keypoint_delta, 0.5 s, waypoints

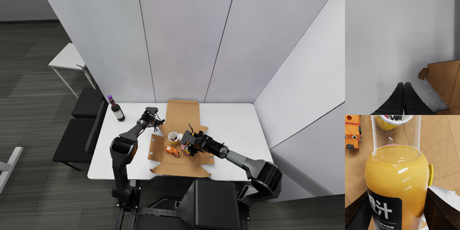R 109 853 355, -15 91 38, 43 -29 86, 52. L -146 926 528, -2 94 33, 100 5 -6, 0. Camera 1022, -1 84 55, 100 1 0

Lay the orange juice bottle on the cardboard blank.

R483487439579497516527518452
